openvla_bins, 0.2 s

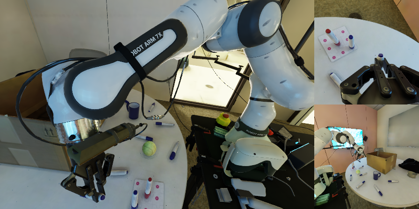R -158 242 341, 17 98 14, -54 21 -82, 17. Camera 553, 14 -84 -53

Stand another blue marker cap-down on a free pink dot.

159 102 135 107 157 117 0
